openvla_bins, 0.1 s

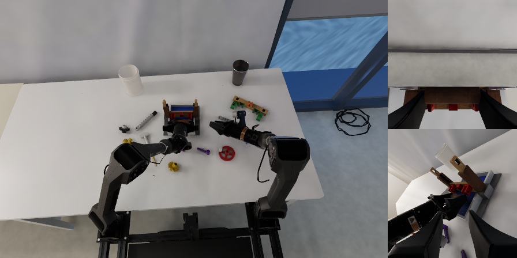R 93 -22 980, -81 -31 50, 55 -12 83, 34. L -59 -34 1087, 2 -43 90, -100 1 3, 69. Camera 979, -3 -49 -87

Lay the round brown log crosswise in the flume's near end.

128 128 128 128 128 128 87 128 128 129 130 128 128 73
